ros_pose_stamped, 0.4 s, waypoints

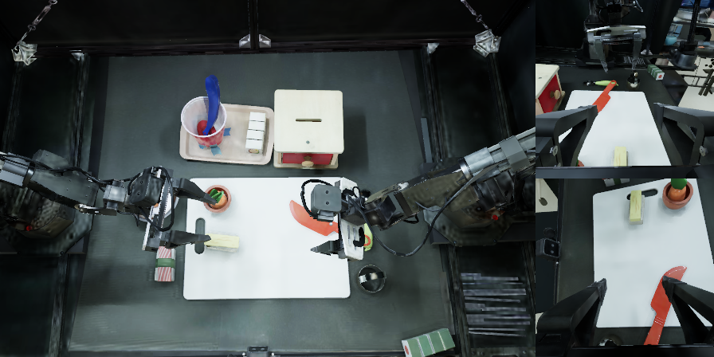R -85 -114 153, -9 67 -73, 98 -5 -17, 64. L -66 90 202, -15 -95 -26, -99 13 12, 64. Camera -260 -16 1049, 30 -1 -95, -2 -100 0
right_pose: {position: {x: -0.0851, y: -0.1144, z: 0.1531}, orientation: {x: -0.697, y: -0.618, z: -0.202, w: 0.304}}
right_gripper: {position: 0.0636}
left_pose: {position: {x: -0.0658, y: 0.0904, z: 0.2019}, orientation: {x: 0.552, y: -0.572, z: 0.365, w: 0.485}}
left_gripper: {position: 0.0636}

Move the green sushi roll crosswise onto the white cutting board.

right_pose: {position: {x: -0.1088, y: -0.1393, z: 0.1451}, orientation: {x: -0.692, y: -0.636, z: -0.189, w: 0.283}}
